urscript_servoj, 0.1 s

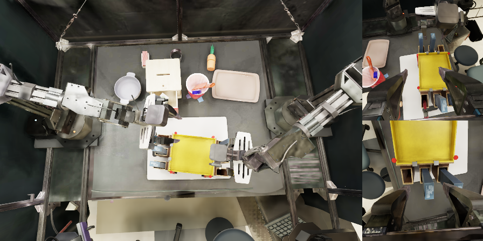R joints 34 -5 14 -11 72 46, -178 -149 200, 7 24 -97, 99 -16 3, 64. L joints -16 -15 18 11 33 -13, -91 24 313, -13 -81 -58, -99 15 1, 60. Camera -221 20 925, 25 -1 -97, -4 -100 0
servoj([0.5967, -0.0799, 0.2441, -0.1918, 1.2503, 0.8114]) # right
rq_move(5) # right
servoj([-0.2718, -0.2618, 0.3126, 0.1992, 0.5762, -0.2343]) # left
rq_move(22) # left

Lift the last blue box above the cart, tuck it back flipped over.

servoj([0.6627, -0.1977, 0.2098, -0.2547, 1.3370, 0.8575]) # right
rq_move(0) # right
servoj([-0.2497, -0.0917, 0.2553, 0.2083, 0.4542, -0.2465]) # left
rq_move(26) # left
